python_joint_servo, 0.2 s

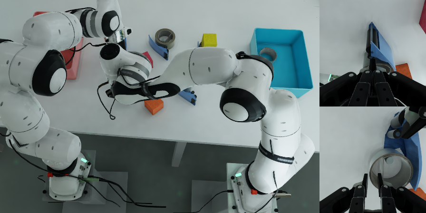R joints 42 29 25 -98 -17 124 40, 289 190 60, 1 -1 -100, 57 -82 2, 21. L joints -14 5 -9 -126 -17 107 -29, 385 203 78, -47 -16 -87, 32 -95 0, 0. Camera -246 -4 1195, 40 2 -92, 8 -100 1
right.servo_j([0.730, 0.504, 0.429, -1.718, -0.302, 2.166, 0.701])
right.gripper.move(0.021)
left.servo_j([-0.237, 0.094, -0.157, -2.194, -0.297, 1.866, -0.504])
left.gripper.move(0.000)

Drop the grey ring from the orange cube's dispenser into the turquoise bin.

right.servo_j([0.739, 0.557, 0.417, -1.701, -0.323, 2.206, 0.713])
left.servo_j([-0.238, 0.135, -0.158, -2.181, -0.300, 1.888, -0.500])
